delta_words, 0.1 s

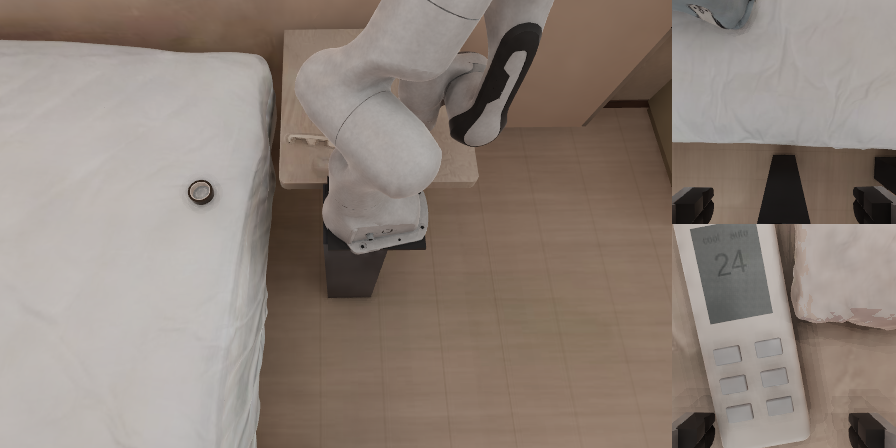R 178 908 549, 7 100 -1, 20 -1 98, 75. L -269 574 -297, 2 100 0, -4 0 100, 78. Camera 936, 0 93 36, 100 0 0

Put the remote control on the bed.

R left 11 down 10 away 1 ccw 7 tipleft 3 open 1
